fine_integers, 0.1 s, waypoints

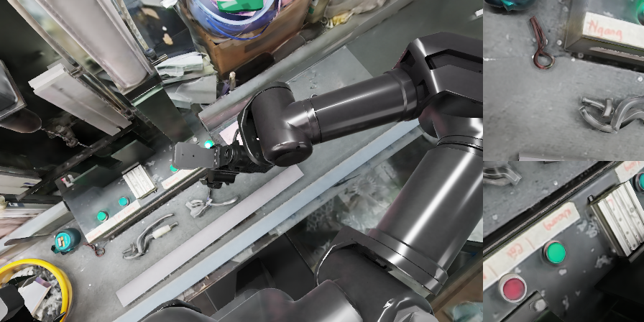R 330 -130 140, 31 42 -86, 82 -57 2, 46. L 279 347 126, 5 -30 -95, -98 -19 0, 107. Camera 192 -151 758, 17 -11 -98, -56 -83 0
32954,-12985,14036,-24987,-13081,-7108,4582,27906,34741,12636,22512,-18586,3495,10740

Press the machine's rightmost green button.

37608,-18149,15318,-25319,-10641,-8796,4546,27902,34762,12627,22472,-18628,3463,10710
